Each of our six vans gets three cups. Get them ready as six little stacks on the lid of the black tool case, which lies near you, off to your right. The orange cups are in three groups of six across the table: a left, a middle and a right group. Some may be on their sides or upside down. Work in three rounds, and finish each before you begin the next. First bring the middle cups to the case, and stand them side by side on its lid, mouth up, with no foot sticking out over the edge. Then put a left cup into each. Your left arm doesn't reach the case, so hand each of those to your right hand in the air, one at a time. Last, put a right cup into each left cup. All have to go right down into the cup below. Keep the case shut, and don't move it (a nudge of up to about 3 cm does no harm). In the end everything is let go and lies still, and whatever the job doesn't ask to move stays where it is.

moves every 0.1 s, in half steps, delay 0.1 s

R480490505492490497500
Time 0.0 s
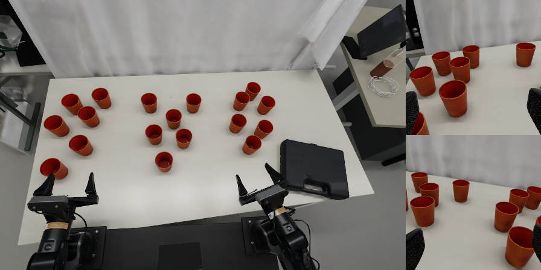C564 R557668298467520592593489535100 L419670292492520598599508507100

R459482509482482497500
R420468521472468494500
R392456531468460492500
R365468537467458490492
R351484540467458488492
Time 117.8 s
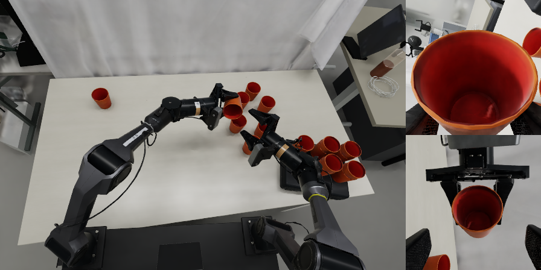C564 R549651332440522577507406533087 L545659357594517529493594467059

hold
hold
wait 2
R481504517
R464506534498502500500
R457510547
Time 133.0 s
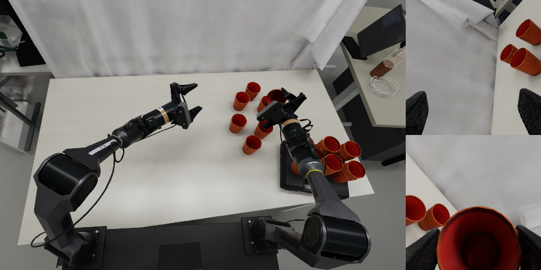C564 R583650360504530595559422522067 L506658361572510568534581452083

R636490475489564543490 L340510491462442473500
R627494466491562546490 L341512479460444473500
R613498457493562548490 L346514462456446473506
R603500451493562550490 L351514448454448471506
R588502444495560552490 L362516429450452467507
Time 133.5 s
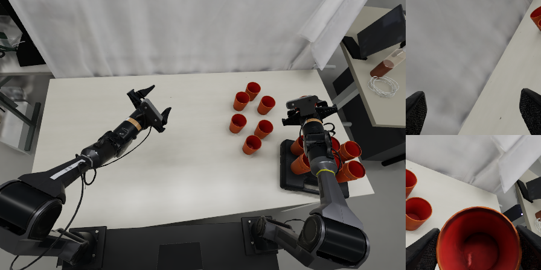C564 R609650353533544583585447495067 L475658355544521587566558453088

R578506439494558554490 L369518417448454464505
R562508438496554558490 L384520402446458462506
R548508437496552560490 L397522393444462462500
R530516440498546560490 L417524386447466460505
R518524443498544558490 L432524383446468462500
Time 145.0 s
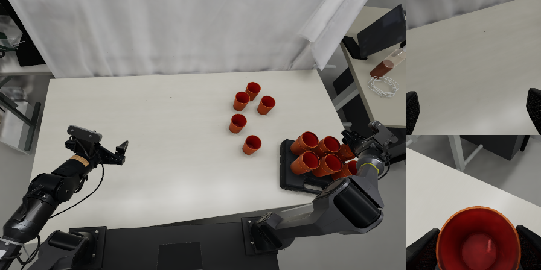C564 R666673327554572543562501421068 L444661319523557579596499473098

R500506500498500502514
R500506500498500502510
R500506500498500502507
R500504500
hold
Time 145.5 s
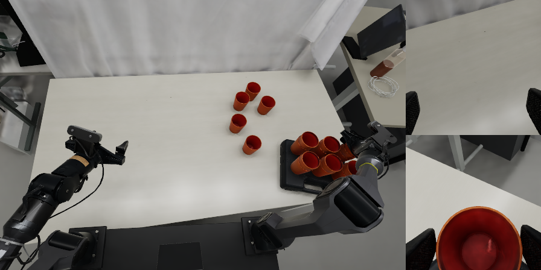C564 R666673327554573543562501421077 L444661319523557579596499473098

hold
R494468496
R488436493
R439424490500492500500
R391424487502484498500
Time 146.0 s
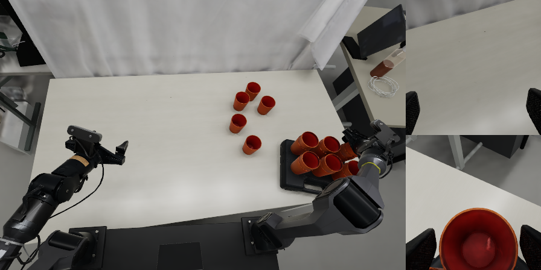C564 R664667326553573543562501421077 L444661319523557579596499473098

R350452490500474500500
R332482493500470502500
R326506494498464502506
R326518494500460502506
R328526493500456500508
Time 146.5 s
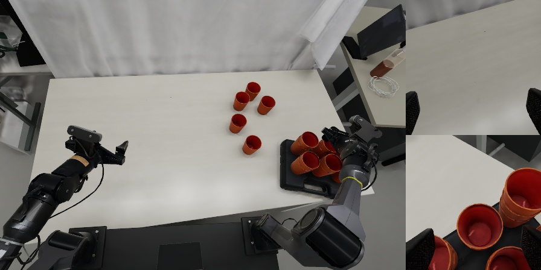C564 R631661325543573553577501436082 L444661319523557579596499473098

R330530493500454500506
R332540493502450500505
R334546491502448500500
R340558489504444500500
R344564488504444500500
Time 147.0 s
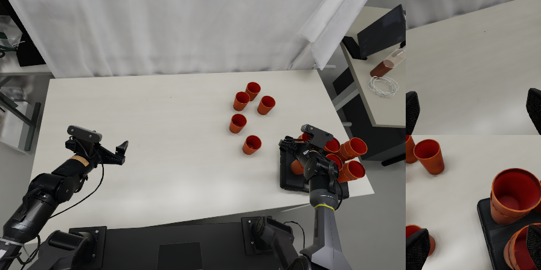C564 R596670322521574564595501468089 L444661319523557579596499473098

R364576499504446498500
R377584512506452500500
R422574531506468500500
R459564543506484500500
R484536533504494500500
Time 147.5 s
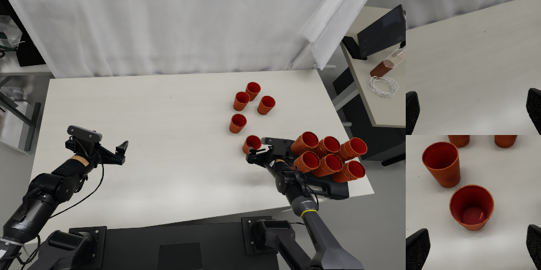C564 R574686325501573568600501497089 L444661319523557579596499473098

R493514518
R496504504
R496504500
R496504500
R496504500
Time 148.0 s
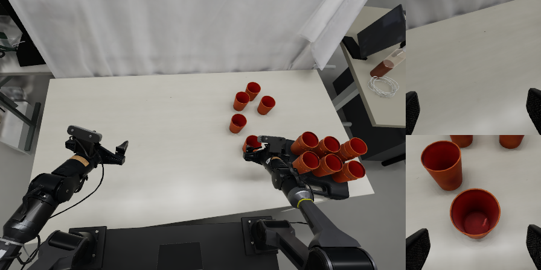C564 R574688327501572569600501498089 L444661319523557579596499473098

R496504498
R498504498
hold
hold
hold
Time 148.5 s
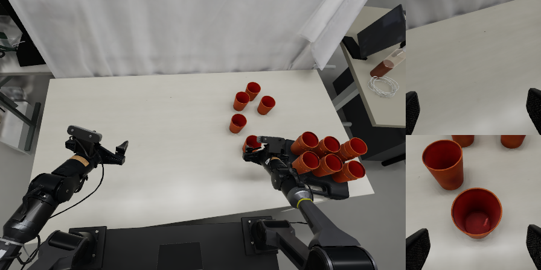C564 R573688327500572569600501498089 L444661319523557579596499473098

hold
R499518518
R500534536
R499544548
R501542552
R501532552
R501524548506500500500
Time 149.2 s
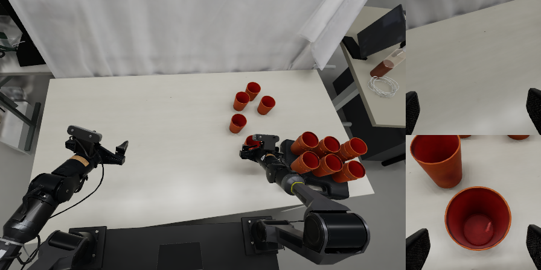C564 R573699334500574568600501499089 L444661319523557579596499473099

R501516540506500500500
R502510532
R503502522
R503496514
R503492510504502500460
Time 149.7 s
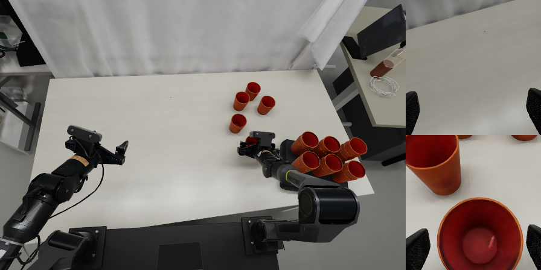C564 R573702338500573568600501499089 L444661319523557579596499473099

R503492510504502500460
R503492510504502500460
R503492508502502500460
R503492508502502500460
R504494504502502500460
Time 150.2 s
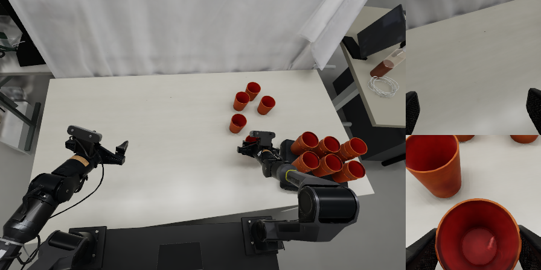C564 R573702340500572569600501499067 L444661319523557579596499473099

R503466492
R501436480
R516392467498504500490
R529368456498510500490
R559362450496520500490
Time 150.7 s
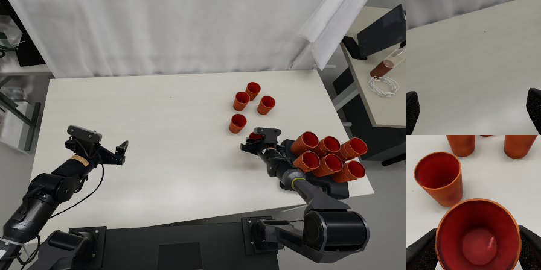C564 R575686337501571571600501497067 L444661319523557579596499473099

R584368449496530500490
R605380451494540500490
R615388452496544500490
R630402448496550500490
R638410449496552500490
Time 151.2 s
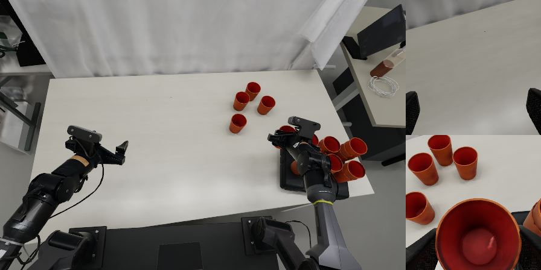C564 R596659329520571568595502470067 L444661319523557579596499473099

R646426446496554500490
R650438444496556500490
R654460442496556502490
R658474440496554502490
R660486438496552502490
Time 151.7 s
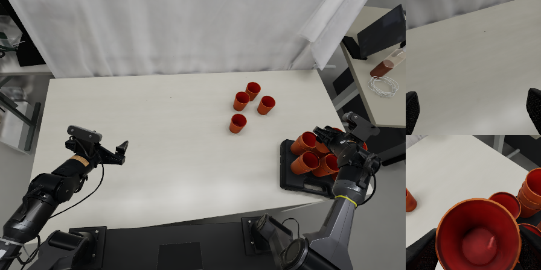C564 R629646318545571554576502434067 L444661319523557579596499473099

R660494438498550500490
R652512440498544500490
R646524444498540500490
R603542461500526498490
R562554476500514498490
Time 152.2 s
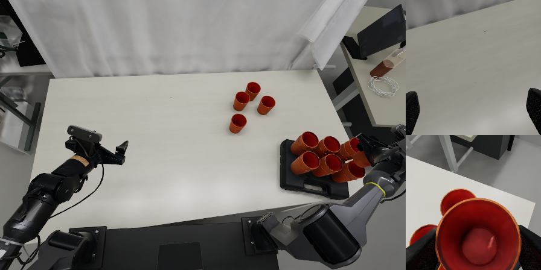C564 R659650307558573537552502415067 L444661319523557579596499473099

R527538490500506498490
R510522495
R504508496
R502502496
R502504496
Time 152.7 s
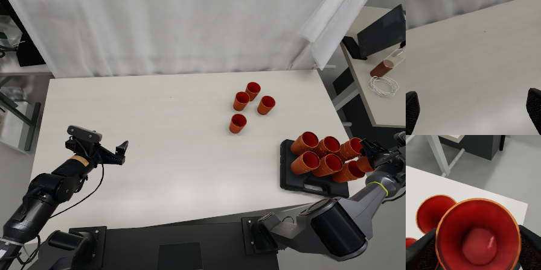C564 R662654306559572536550502414067 L444661319523557579596499473099

R502504496
R502504496
hold
hold
hold
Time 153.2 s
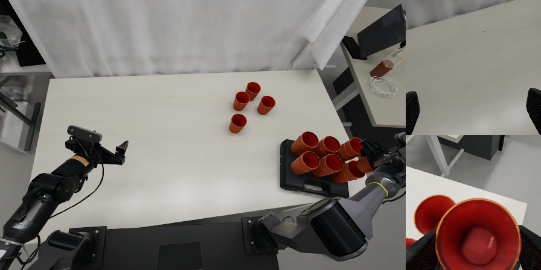C564 R663655306560572536550502413067 L444661319523557579596499473099

hold
R494526498
R490552495502500504490
R490570495
R496572498
R500564502
R502554504
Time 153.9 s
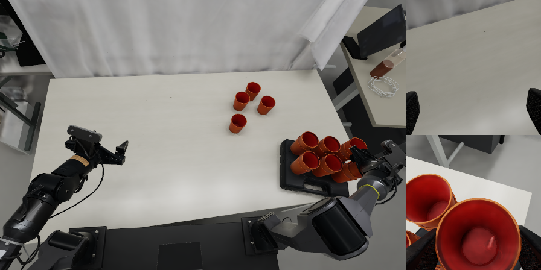C564 R661668305558573535550503413067 L444661319523557579596499473099

R504538504
R502530502
R502516502
R500506502
R500504500502500502514
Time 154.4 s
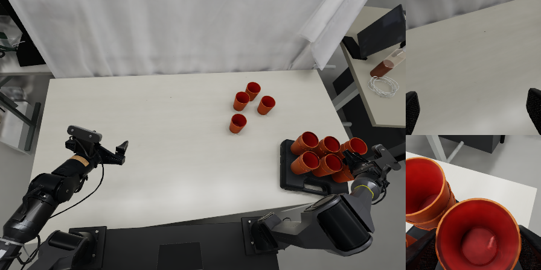C564 R662674305559572536550503413067 L444661319523557579596499473099

R498504500502500502510
R498504500502500502507
hold
hold
hold
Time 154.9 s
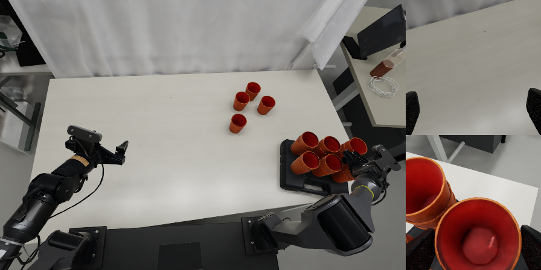C564 R661674305558572537550504413076 L444661319523557579596499473099

R498470500
R498438500
R472408530500490500500
R448390559500478498500
R412416588498464498500
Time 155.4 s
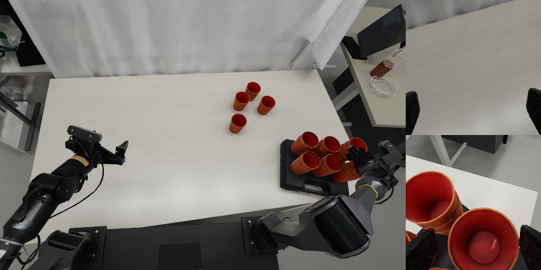C564 R659663309556572540553505416076 L444661319523557579596499473099

R389448601498458498500
R371478600498454498500
R365492595498452498500
R356504583498452498507
R351512574498452498507
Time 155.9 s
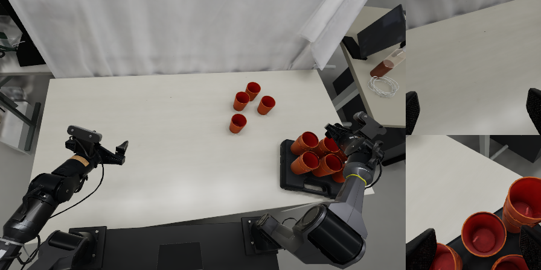C564 R633658331541572556578504438079 L444661319523557579596499473099

R348516562498452498508
R348516554502452496505
R345520540502450496505
R344524530504450496500
R342530518504450496500
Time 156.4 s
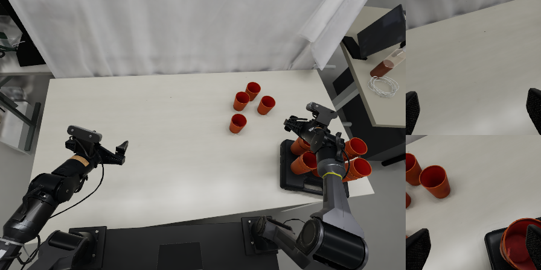C564 R601665341519573565595503469089 L444661319523557579596499473099

R341534511504450496500
R345546510504452496500
R349556510504452498500
R378572528504462498500
R401586546502470498500
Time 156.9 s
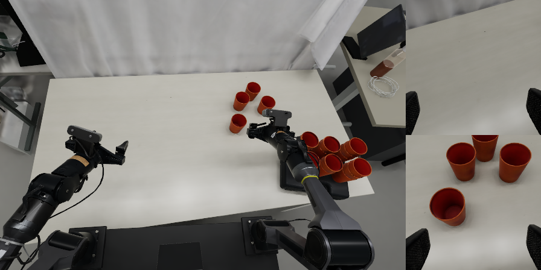C564 R569677344497573569600502503089 L444661319523557579596499473099

R438574556504482500500
R464558556504490500500
R484528537504496500500
R489506521
R491490513
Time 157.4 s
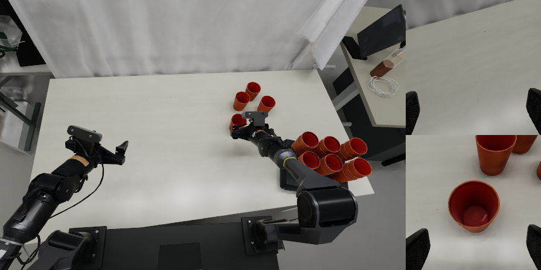C564 R562690351493573568600501510089 L444661319523557579596499473099

R491488509
R491490507
R491490507
R494492506
R498496504
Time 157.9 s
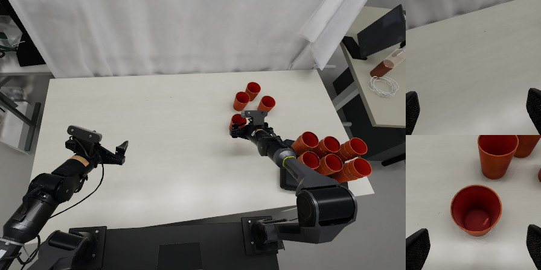C564 R561689353492572569599501510089 L444661319523557579596499473099

hold
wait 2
R497516518
R496534536
R495544548
R495546550
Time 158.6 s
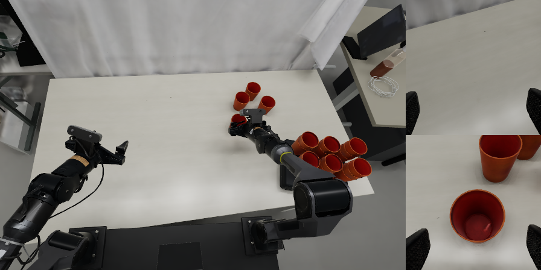C564 R560693357492572569599501510089 L444661319523557579596499473099

R495540544
R495534538
R498526528
R499520522
R499510512
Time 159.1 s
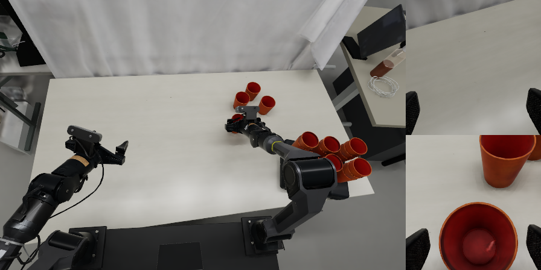C564 R560701365492572569599501510089 L444661319523557579596499473099

R500504506
R500500502502498498460
R502500500502498498460
R502500500500500500460
R502500498500500500460
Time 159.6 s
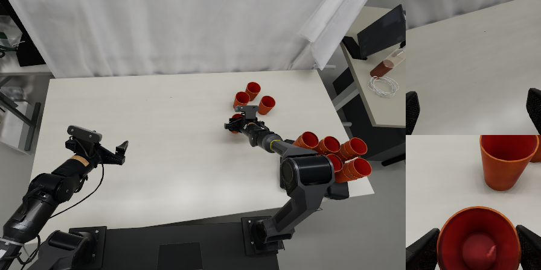C564 R559701366492572569599501510067 L444661319523557579596499473099

R502500498500500500460
R502500498500500500460
R509470489
R516438477498504500490
R553404463498514500490
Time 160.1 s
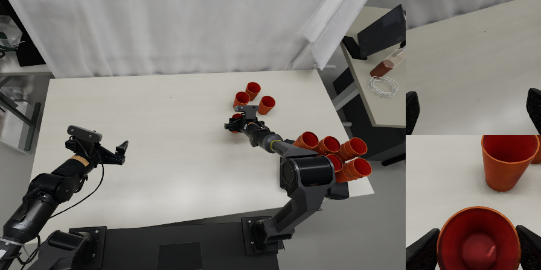C564 R559697365491571570599501511067 L444661319523557579596499473099

R587386456498524500490
R615384452498534498490
R626388450496538498490
R632392451498544500490
R636392451498546498490
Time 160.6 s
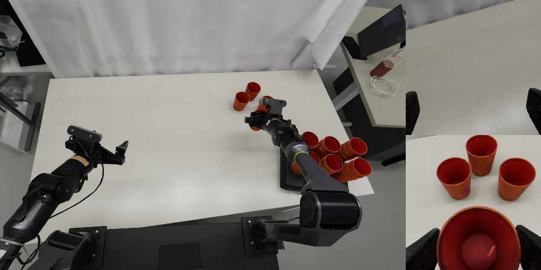C564 R581674356508571570599500489067 L444661319523557579596499473099

R640398447498548500490
R642402443498550500490
R646414438498552500490
R649422434498554500490
R653436430500558502490
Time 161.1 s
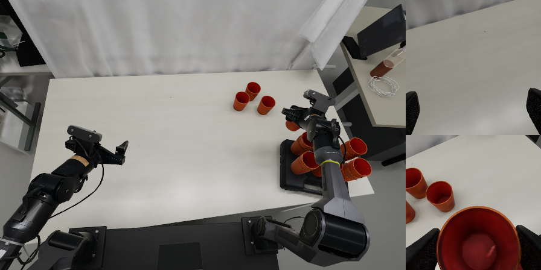C564 R612655346532571562589500454067 L444661319523557579596499473099

R655446426500558502490
R651470428500556502490
R647494430500554502490
R601530451498536504490
R560554470498522502490
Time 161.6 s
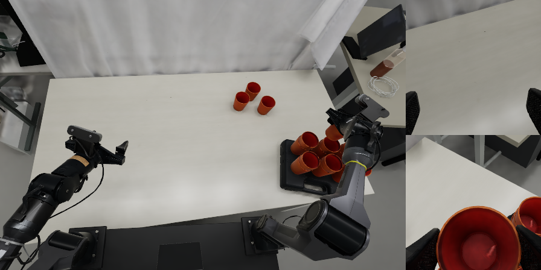C564 R642650332553572546565501424067 L444661319523557579596499473099

R525542490500508500490
R510524497
R504506498
R504500498
R504500498
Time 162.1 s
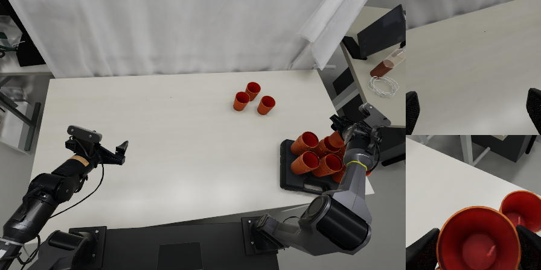C564 R645655331554572544563501422067 L444661319523557579596499473099

R502500498
hold
hold
hold
R500526500
R500550500498500502490
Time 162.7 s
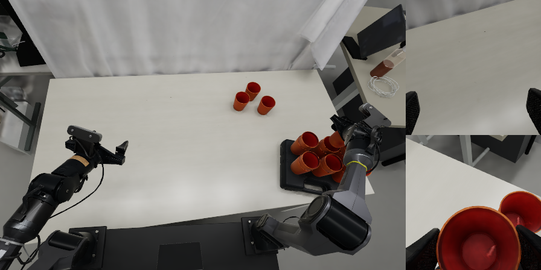C564 R645656331554571544563501422067 L444661319523557579596499473099

R500568500
R502572502
R502562504
R502552504
R502538502
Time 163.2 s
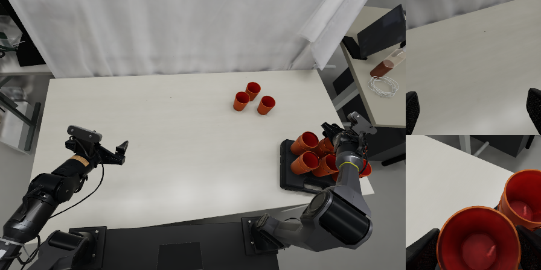C564 R645669331554573543563500422067 L444661319523557579596499473099

R502530502
R502518502
R500510500
R500504500500500502514
R500504500500500502510
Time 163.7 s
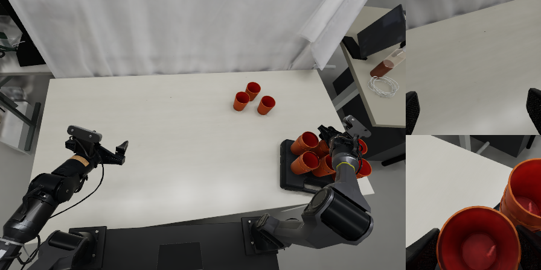C564 R645673331554572544563501422068 L444661319523557579596499473099

R500504500500500502507
hold
hold
hold
R498472500
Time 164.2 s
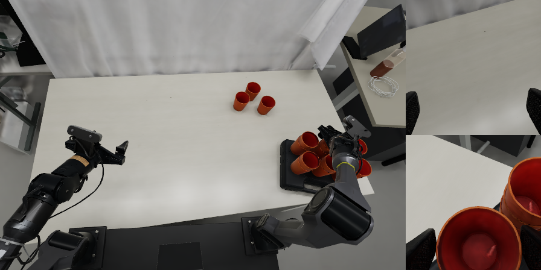C564 R645673331553572544563501422077 L444661319523557579596499473099

R498440498
R472418526500488500500
R446410555500474500500
R412446584500460500500
R389484597498452500500
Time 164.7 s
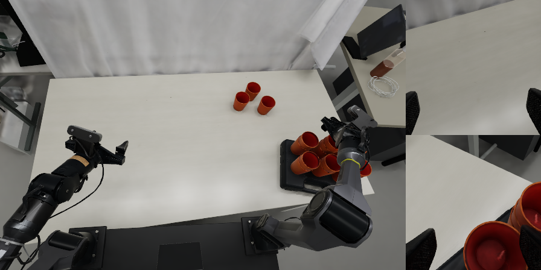C564 R639661339548572550571502430077 L444661319523557579596499473099

R375518596498448500509
R372536594498448500509
R370542590502450500509
R366548583502452500505
R372558582502456498500
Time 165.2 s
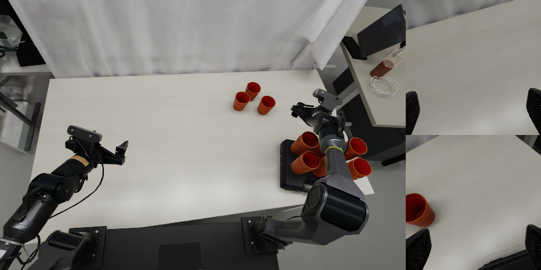C564 R613668358527573563591501459089 L444661319523557579596499473099

R378566582504458498500
R406576586504468498500
R432582588502476498500
R465568578502486500500
R486548567504492500500
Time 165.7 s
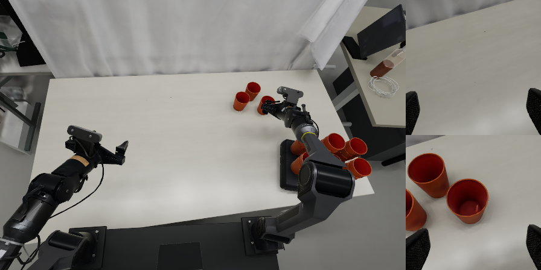C564 R596686374513574566598500480089 L444661319523557579596499473099

R495518544506496500500
R494500524506498498500
R495490512
R495488510
R493490508
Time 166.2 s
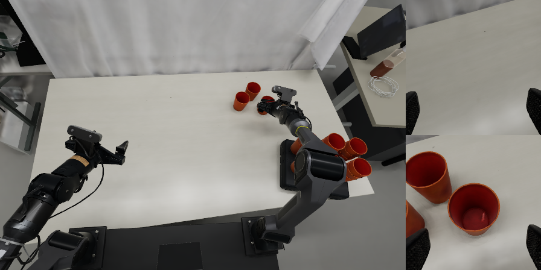C564 R596690379512573568598501481089 L444661319523557579596499473099

R493490508
R494492506
R496494504
R498496502
R500496502
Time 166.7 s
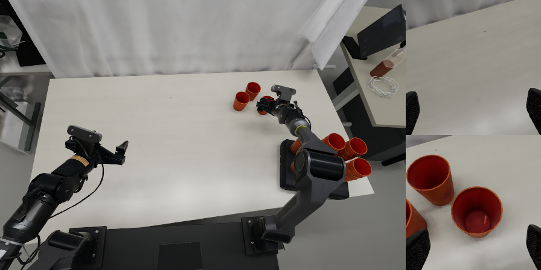C564 R595689380512572568598501482089 L444661319523557579596499473099

hold
hold
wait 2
R503516516
R506534534
R509548547
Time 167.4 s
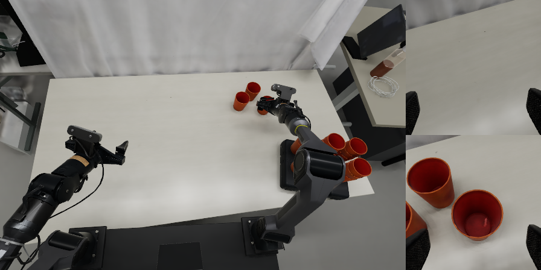C564 R595690382512571569598501482089 L444661319523557579596499473099

R509554547
R507548541
R508540537
R506530528
R505524522
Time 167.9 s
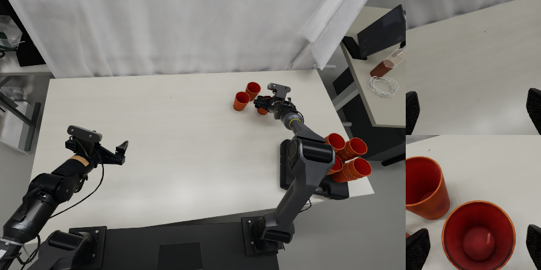C564 R596699391512572568598501482089 L444661319523557579596499473099

R503514512
R502508506
R502504502
hold
R502504500500500500460
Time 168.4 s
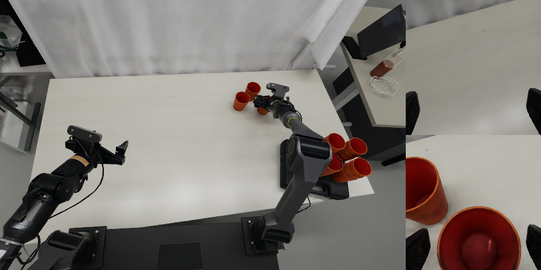C564 R597701392512572569598501482089 L444661319523557579596499473099

R502504500500500500460
R502504500500500500460
R502504498500500502460
R502504498500500502460
R500504498500500500460
